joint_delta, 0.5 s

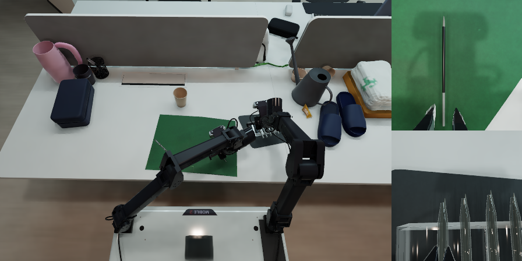R joints -1 107 75 -27 -7 -11, 458 -299 47, 47 11 -88, 19 -98 -2, 8. L joints -61 147 145 -82 -19 -87, 302 -116 57, 29 7 -96, 46 -89 7, 17. Camera -102 11 958, 49 0 -87, 0 -100 0

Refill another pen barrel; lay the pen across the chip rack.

R498498476540489481492 L500500501500500500501
